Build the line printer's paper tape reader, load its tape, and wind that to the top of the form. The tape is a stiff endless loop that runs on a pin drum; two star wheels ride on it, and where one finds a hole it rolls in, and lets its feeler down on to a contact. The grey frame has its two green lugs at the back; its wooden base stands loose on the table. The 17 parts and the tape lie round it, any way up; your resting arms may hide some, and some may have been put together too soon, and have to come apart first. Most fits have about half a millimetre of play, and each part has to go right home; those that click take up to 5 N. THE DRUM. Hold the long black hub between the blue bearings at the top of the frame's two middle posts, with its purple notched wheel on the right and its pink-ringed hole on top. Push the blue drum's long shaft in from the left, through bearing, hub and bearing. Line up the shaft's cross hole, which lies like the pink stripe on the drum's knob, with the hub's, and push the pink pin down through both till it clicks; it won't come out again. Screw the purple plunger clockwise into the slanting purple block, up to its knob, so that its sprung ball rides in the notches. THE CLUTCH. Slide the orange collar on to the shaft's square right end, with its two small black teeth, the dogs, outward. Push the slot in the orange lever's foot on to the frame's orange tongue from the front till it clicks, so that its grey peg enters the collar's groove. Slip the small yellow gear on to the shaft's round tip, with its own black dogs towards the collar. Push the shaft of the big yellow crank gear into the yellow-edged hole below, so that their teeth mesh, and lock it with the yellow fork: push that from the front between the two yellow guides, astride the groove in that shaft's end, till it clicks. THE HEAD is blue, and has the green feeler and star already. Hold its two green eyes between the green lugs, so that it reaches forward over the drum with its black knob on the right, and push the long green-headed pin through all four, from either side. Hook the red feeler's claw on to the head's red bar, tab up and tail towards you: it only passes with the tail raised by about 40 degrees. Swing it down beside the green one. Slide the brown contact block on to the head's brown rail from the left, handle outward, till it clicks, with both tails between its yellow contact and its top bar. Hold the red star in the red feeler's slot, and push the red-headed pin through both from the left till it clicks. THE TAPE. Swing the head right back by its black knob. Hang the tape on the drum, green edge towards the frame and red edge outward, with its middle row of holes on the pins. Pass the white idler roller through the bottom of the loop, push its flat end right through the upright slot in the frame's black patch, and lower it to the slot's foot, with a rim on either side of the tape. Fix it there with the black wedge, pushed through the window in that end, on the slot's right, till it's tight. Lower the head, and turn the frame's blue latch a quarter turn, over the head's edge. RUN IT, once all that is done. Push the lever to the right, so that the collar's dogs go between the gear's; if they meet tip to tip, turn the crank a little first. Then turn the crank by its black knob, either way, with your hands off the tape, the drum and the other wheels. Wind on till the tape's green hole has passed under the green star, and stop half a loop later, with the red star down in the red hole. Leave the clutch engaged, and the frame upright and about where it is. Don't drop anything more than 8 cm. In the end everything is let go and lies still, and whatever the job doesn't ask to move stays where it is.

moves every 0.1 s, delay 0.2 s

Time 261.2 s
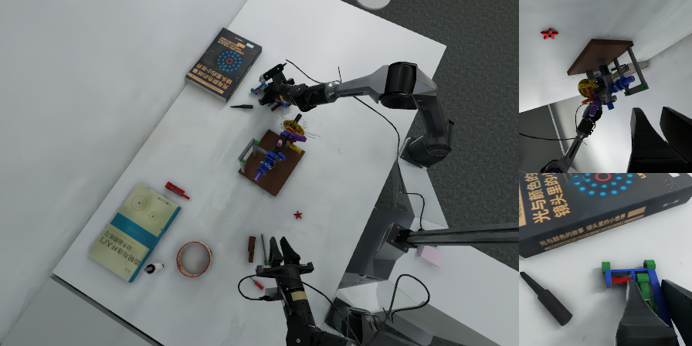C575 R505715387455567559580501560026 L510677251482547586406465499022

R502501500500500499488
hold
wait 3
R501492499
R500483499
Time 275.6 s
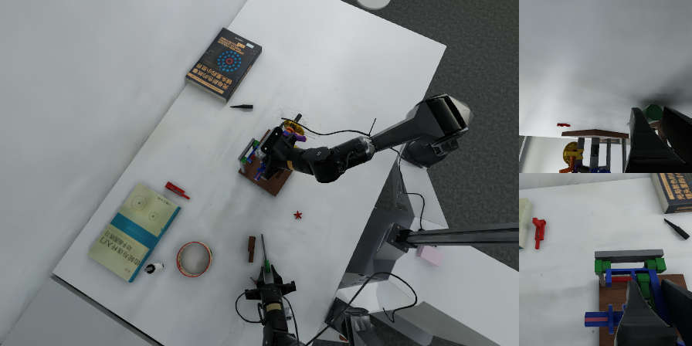C575 R500681312442571540558502581026 L505718230493575566401505484013

L500500500500500500494
L500500500500500500494
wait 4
L500492500
L500483499
L495473502500502502490
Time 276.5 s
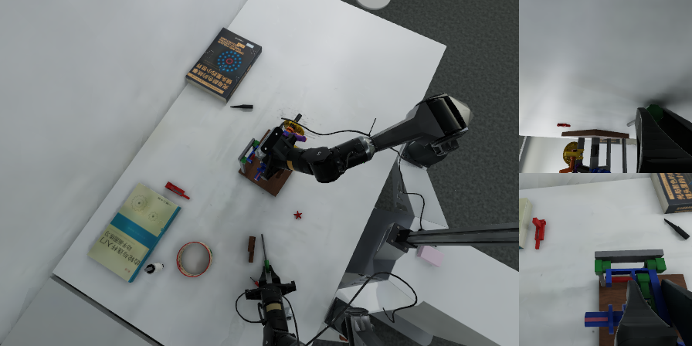C575 R500681312442571540558502581026 L505718230493574566401505484013

L490465505501505504490
L478464512503509509490
L469466518504514513490
L460467527505518518490
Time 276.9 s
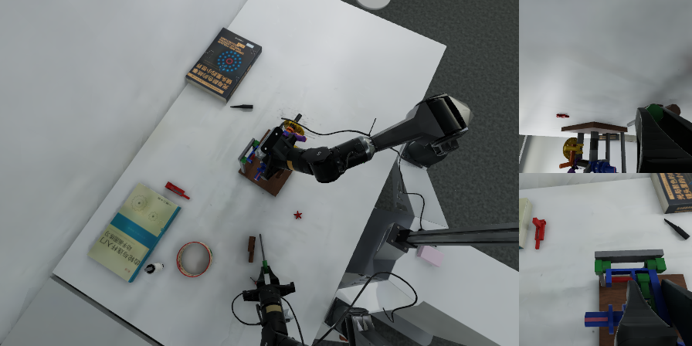C575 R500681312442571540558502581026 L502710231492574566401502486013

L455467532506522521490
L452467541506525524490
L450466547508526526490
L454464555509527528490
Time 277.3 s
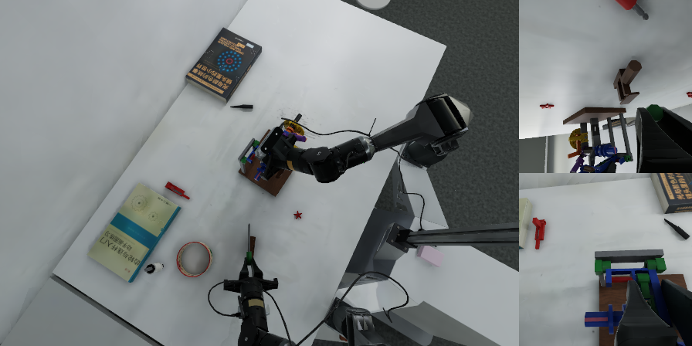C575 R500681312442571540558502581026 L485700242492569572403477511013

L458464559510527529490
L466464561511526528490
L473465562511525527490
L485470557510521523490
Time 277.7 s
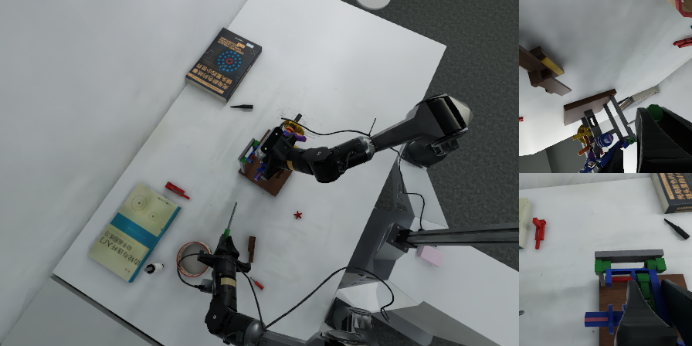C575 R500681312442571540558502581026 L471691261494559581421448533013

L495474553508518519490
L505481541506511512490
L511486532504506507490
L511490523503503503490
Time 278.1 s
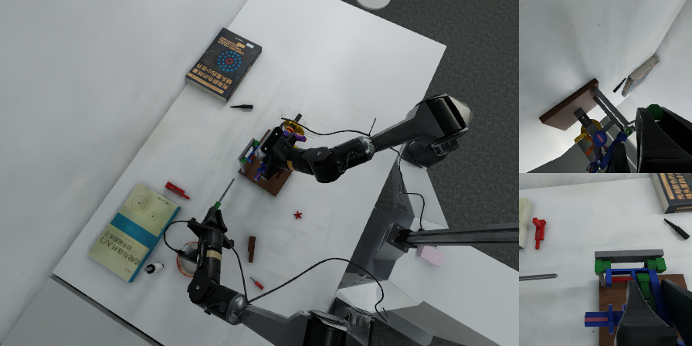C575 R500681312442571540558502581026 L469686275499553585438433541013

L508492518
L504492510
L501493505
L499492501
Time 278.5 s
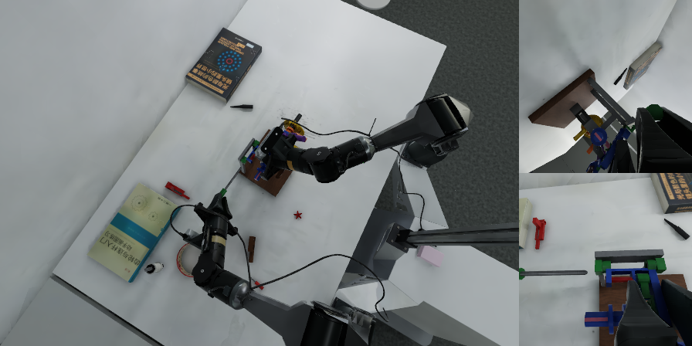C575 R500681312442571540558502581026 L473685282501552586440432542013

L498492501
L499492501
L499492501
L499492501
L499494500
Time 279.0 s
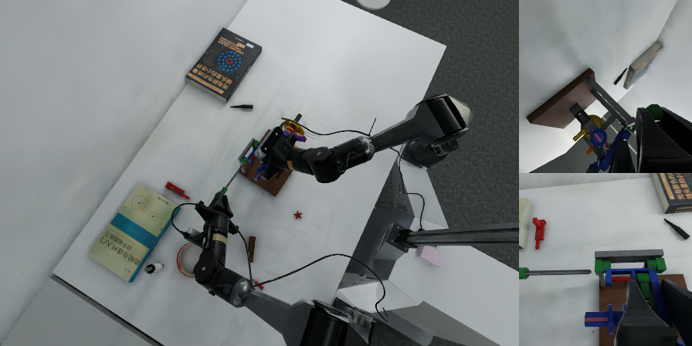C575 R500681312442571540558502581026 L472685282500551586440432541013

L500496500
L500498500
hold
hold
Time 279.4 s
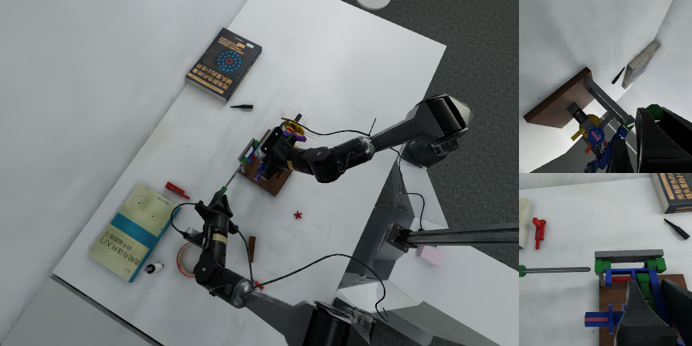C575 R500681312442571540558502581026 L472684282500551586441430541013

hold
L500500501
L501500502
L502500503
L503500504
L503500504
L503501503
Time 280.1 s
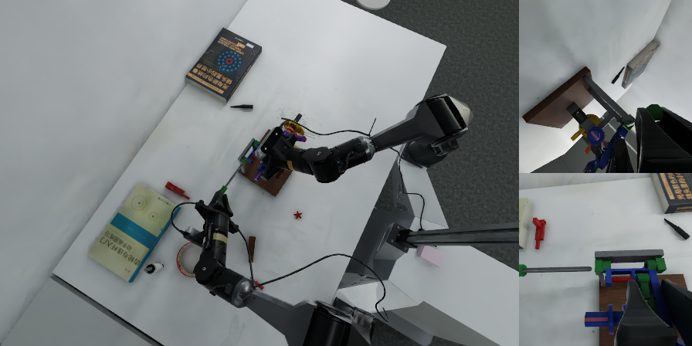C575 R500681312442571540558502581026 L473683283500551586441430541013

L503501504
L504501505
L505501507
L506501507
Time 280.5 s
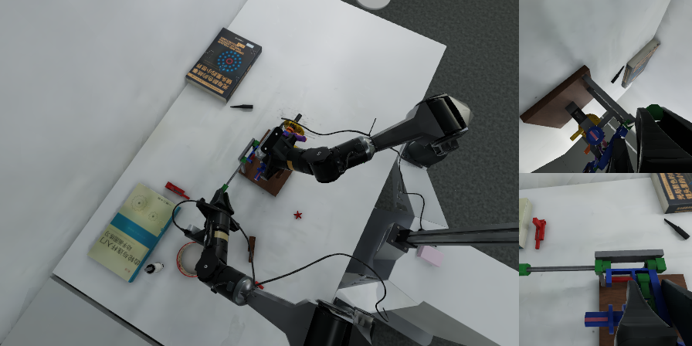C575 R500681312442571540558502581026 L474683285500551586441430541013

L505501506
L505501506
L506501506
L506501507
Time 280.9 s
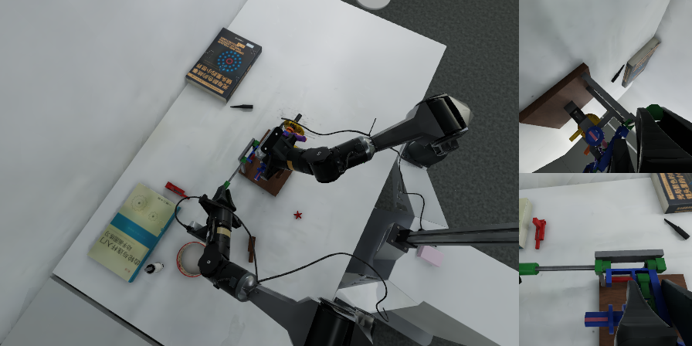C575 R500681312442571540558502581026 L475683286499551586442430541013

L507501509
L509501511500499499490
L509501512
L509501512
